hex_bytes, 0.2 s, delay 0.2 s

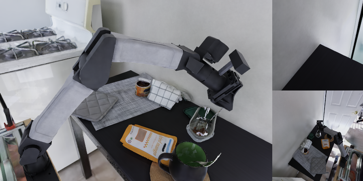R 316 342 446, 83 53 -16, -24 9 -97, 11. Camera 510, 1 54 84, 100 -2 0

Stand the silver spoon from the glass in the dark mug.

97B7D26C48019257B7FFF
